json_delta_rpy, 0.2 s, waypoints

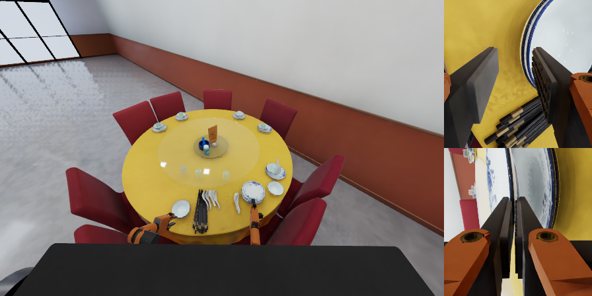R 493 -203 67, 92 -16 -35, -34 5 -94, 2. L 373 286 67, 48 -14 -87, 83 -24 50, 28. Base. Camera 54 3 958, 73 0 -68, 1 -100 1

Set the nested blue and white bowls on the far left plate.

{"right": {"position": {"x": -0.4, "y": 0.1, "z": -7.7}, "rotation": {"roll": 0.0, "pitch": 0.1, "yaw": 0.0}, "grip": 0.00}, "left": {"position": {"x": 5.7, "y": -3.1, "z": -9.9}, "rotation": {"roll": 0.1, "pitch": -0.1, "yaw": -0.3}, "grip": 0.37}}
